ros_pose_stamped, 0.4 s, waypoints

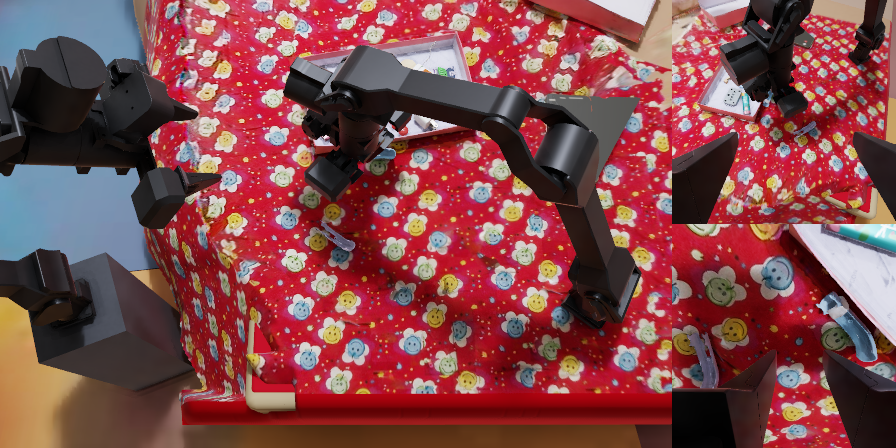R 207 -49 75, 1 0 -100, 76 -65 1, 34. L 110 140 327, 28 -70 -65, -93 -38 1, 86. Camera -217 -28 934, 35 2 -94, 0 -100 -2
right_pose: {position: {x: 0.2070, y: -0.0495, z: 0.0746}, orientation: {x: 0.908, y: 0.420, z: 0.005, w: 0.005}}
right_gripper: {position: 0.0337}
left_pose: {position: {x: 0.1100, y: 0.1399, z: 0.3268}, orientation: {x: 0.757, y: -0.504, z: 0.342, w: 0.237}}
left_gripper: {position: 0.0860}

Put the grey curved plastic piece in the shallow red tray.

right_pose: {position: {x: 0.1056, y: -0.0111, z: 0.0557}, orientation: {x: 0.892, y: 0.453, z: 0.006, w: 0.004}}
left_pose: {position: {x: 0.1100, y: 0.1399, z: 0.3268}, orientation: {x: 0.757, y: -0.504, z: 0.340, w: 0.238}}
